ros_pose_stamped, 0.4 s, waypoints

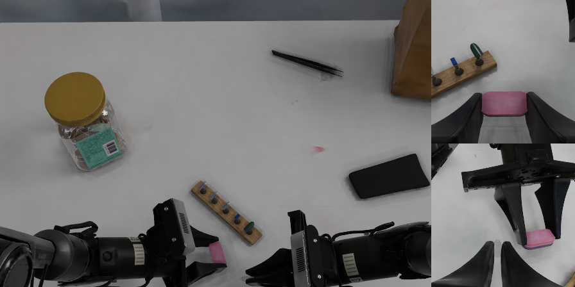R 210 18 81, -7 89 -45, 100 8 1, 6. L 254 85 39, 25 -75 -61, -95 -32 0, 36. Camera -15 21 881, 48 7 -87, 5 -100 -5
right_pose: {position: {x: 0.2101, y: 0.0181, z: 0.0807}, orientation: {x: -0.574, y: -0.628, z: -0.360, w: 0.383}}
right_gripper: {position: 0.0061}
left_pose: {position: {x: 0.2538, y: 0.0849, z: 0.0386}, orientation: {x: 0.729, y: -0.525, z: 0.357, w: 0.255}}
left_gripper: {position: 0.0363}

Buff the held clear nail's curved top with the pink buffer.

right_pose: {position: {x: 0.2103, y: 0.0180, z: 0.0807}, orientation: {x: -0.574, y: -0.629, z: -0.360, w: 0.383}}
right_gripper: {position: 0.0038}
left_pose: {position: {x: 0.2593, y: 0.0893, z: 0.0143}, orientation: {x: 0.752, y: -0.518, z: 0.332, w: 0.235}}
left_gripper: {position: 0.0333}
